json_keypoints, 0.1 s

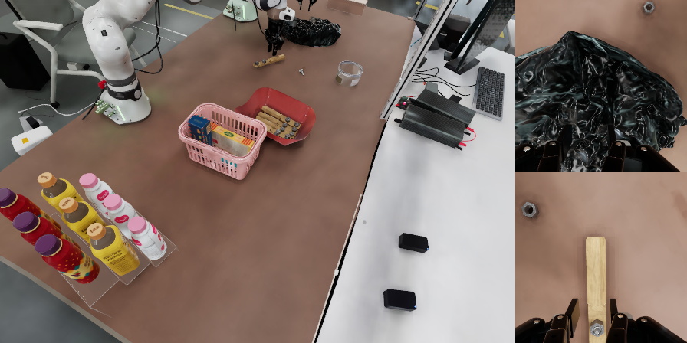R 351 140 67, -1 0 -100, 86 -51 0, 37. L 379 499 160, 0 0 -100, -96 -29 0, 44. Camera 847 -1137 852, -22 55 -80, 89 45 6
{"right": {"points": [351.5, 140.6, 187.1, 326.4, 155.0, 67.2, 375.4, 125.8, 67.0]}, "left": {"points": [379.2, 499.1, 279.7, 348.3, 489.8, 159.8, 409.4, 508.5, 159.6]}}

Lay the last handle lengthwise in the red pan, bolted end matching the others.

{"right": {"points": [353.2, 141.4, 170.7, 319.6, 160.8, 50.9, 385.2, 121.8, 50.5]}, "left": {"points": [379.0, 499.1, 279.6, 348.0, 489.8, 159.7, 409.2, 508.4, 159.5]}}
